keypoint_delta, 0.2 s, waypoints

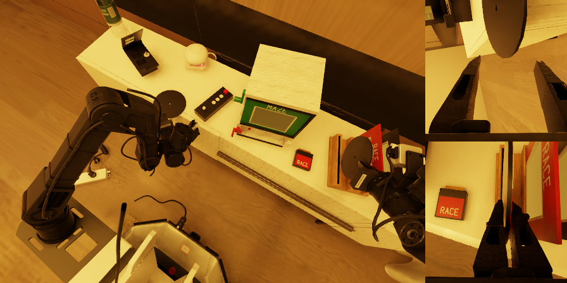R 393 498 134, 19 67 72, 97 0 -26, 4. L -167 623 335, -31 37 88, 13 93 -35, 50. Camera 919, 0 92 38, 100 0 0

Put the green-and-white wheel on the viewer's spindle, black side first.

R497506499505501497497501499 L500500500500505498499496502
